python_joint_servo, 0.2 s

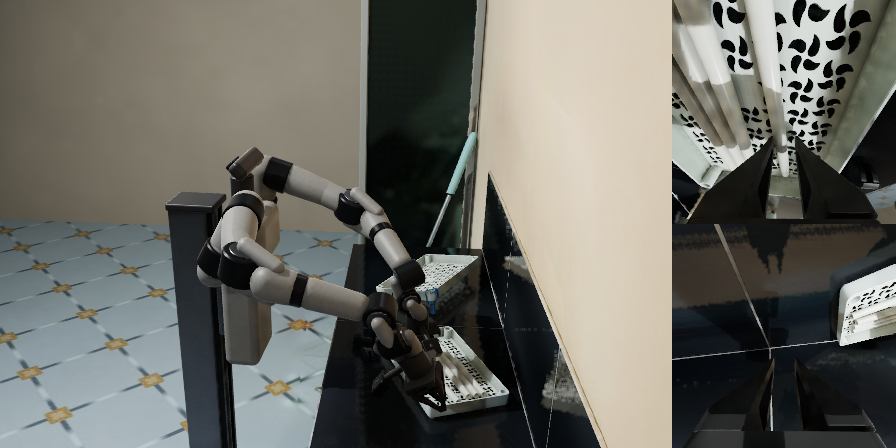R joints -62 72 -58 -86 -85 -45 -2, 541 -392 124, 52 8 -85, 1 99 11, 25. L joints -75 -9 -81 -58 58 77 -17, 486 -61 25, 3 12 -99, -91 -41 -8, 25. Torso joints 577. Base. Camera 501 -1551 925, -14 93 -34, 99 15 0
right.servo_j([-1.084, 1.254, -1.017, -1.494, -1.490, -0.777, -0.039])
right.gripper.move(0.025)
left.servo_j([-1.303, -0.161, -1.407, -1.019, 1.009, 1.339, -0.302])
left.gripper.move(0.025)
torso.move(0.577)
base.move(0.000, 0.000, 0.000)

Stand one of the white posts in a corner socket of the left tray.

left.servo_j([-1.337, -0.153, -1.403, -1.032, 1.004, 1.349, -0.329])
left.gripper.move(0.034)
